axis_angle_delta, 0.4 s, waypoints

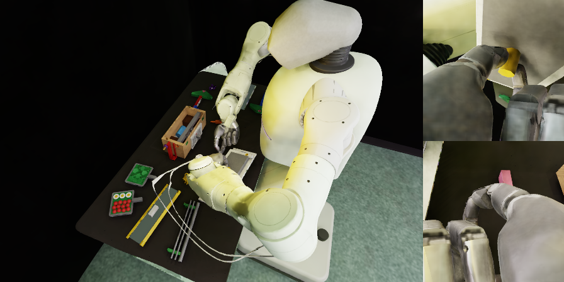R 332 96 59, 16 92 -36, 61 19 77, 0, tips -24 -95 188, -24 -97 192, -15 -76 100, 4 -80 92, 22 -87 79. L 247 201 102, -52 -23 -82, 63 -76 -18, 13, tips -30 93 190, -30 115 191, -12 79 98, 5 80 91, 24 86 80. Camera 148 690 863, 22 -61 -76, -94 -34 0

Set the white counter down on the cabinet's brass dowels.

right position: 0.1 -0.1 0.0; rotation: -0.62 -0.36 -0.69 0.2; thumb: 0.0 0.0 0.0; index: 0.0 0.0 0.0; little: 0.0 0.0 0.0
left position: -3.4 3.6 7.3; rotation: -0.05 0.80 0.60 27.6; gripper: 0.1; index: 0.0 0.0 0.0; middle: 0.0 0.0 0.0; ring: 0.0 0.0 0.0
